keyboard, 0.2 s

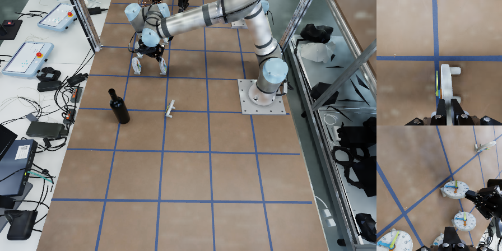R -20 779 1168, -31 70 -64, -31 -71 -63, 0. L -135 910 936, 32 95 1, -95 32 1, 10. Camera 1008, 3 88 48, 100 -4 0

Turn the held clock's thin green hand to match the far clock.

L> x10
